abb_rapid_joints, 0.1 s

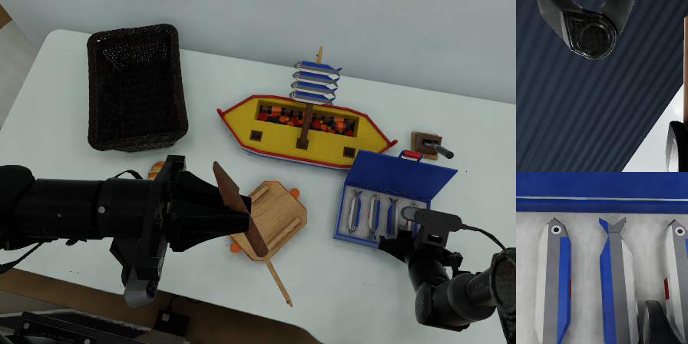R joints 6 129 -29 5 -46 0, 357 -269 40, 64 -1 -77, 0 -100 1, 29. L joints -22 69 -38 76 -62 92, 212 28 444, 19 -98 -4, 87 18 -46, 14. Camera 116 -16 823, 36 8 -93, 23 -97 0
T_ROB_R: MoveAbsJ [6.3,129.5,-29.2,5.4,-46.3,-0.1], vmax, fine, tool0;
T_ROB_R: g_MoveTo 28.9;
T_ROB_L: MoveAbsJ [-21.6,69.0,-38.3,76.0,-61.7,92.1], vmax, fine, tool0;
T_ROB_L: g_MoveTo 13.6;

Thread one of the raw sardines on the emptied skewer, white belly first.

T_ROB_R: MoveAbsJ [5.8,129.6,-29.9,4.7,-46.6,0.4], vmax, fine, tool0;
T_ROB_R: g_MoveTo 27.9;
T_ROB_L: g_MoveTo 0.0;
